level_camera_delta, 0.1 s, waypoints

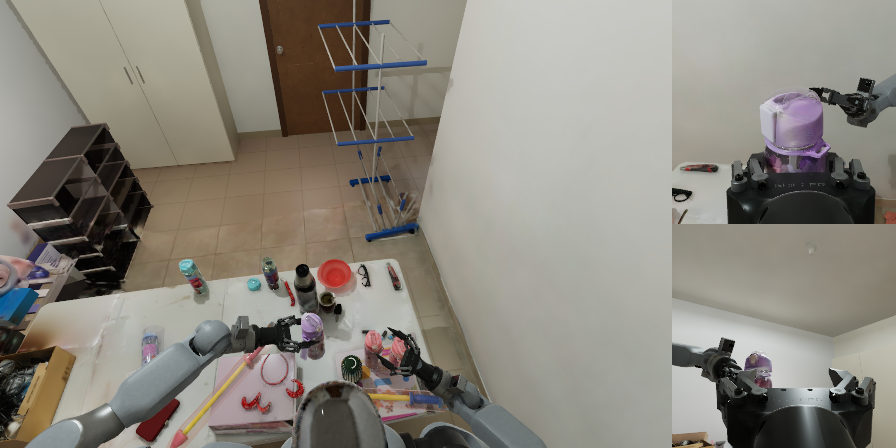R 112 937 391, -79 -44 43, 48 0 88, 87. L -94 944 426, 91 34 23, 25 0 -97, 64. Camera 1375, -2 73 68, 100 3 0

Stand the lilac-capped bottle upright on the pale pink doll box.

R581492499495507491501 L467532497500489500460
